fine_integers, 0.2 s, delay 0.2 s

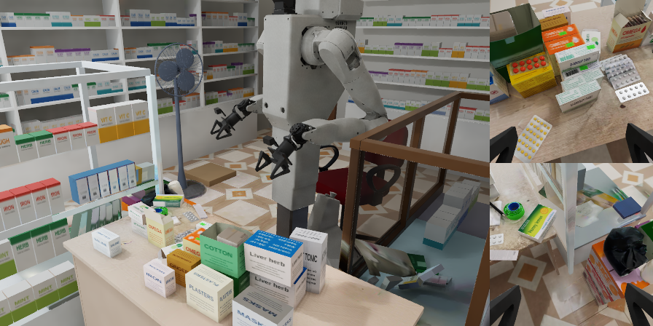R 266 -315 287, 78 -16 -61, -21 -98 0, 89. L 364 247 287, 79 0 -61, 0 -100 0, 89. Base. Head 0 42. Camera 1164 1321 813, -52 -78 -34, -83 55 0
26641,-31463,28661,27243,-2845,13446,8935,36440,24668,28678,-28170,-52,-13850,8900,0,0,0,0,7351

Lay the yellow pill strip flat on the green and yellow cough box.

26650,-31458,28665,27236,-2840,13462,8934,36429,24670,28670,-28160,-43,-13865,8900,2019,0,0,0,7351
